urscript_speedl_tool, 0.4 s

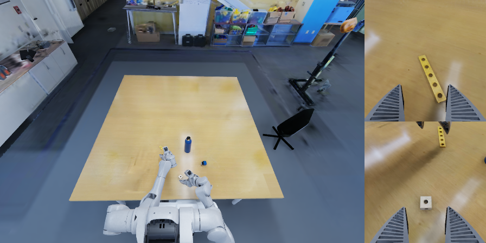R 44 1325 463, -41 82 41, 71 0 70, 76. L -142 1329 698, -25 77 59, 92 0 39, 86. Camera 1401, 2 77 64, 100 -2 0

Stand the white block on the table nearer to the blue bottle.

speedl(in_tool([0.004, -0.001, 0.001, 0.00, 0.01, -0.01]), a=5) # right
rq_move(94) # right
speedl(in_tool([-0.003, 0.002, 0.009, 0.03, -0.01, -0.02]), a=5) # left
rq_move(72) # left
